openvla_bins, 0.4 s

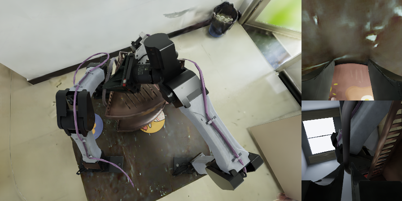R -128 -45 461, -93 -4 35, 33 31 89, 11. L -242 -40 879, -32 37 87, -23 -92 30, 55. Camera 838, 0 -32 -95

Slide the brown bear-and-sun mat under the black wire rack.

128 128 128 128 127 128 0 129 128 128 129 128 127 163
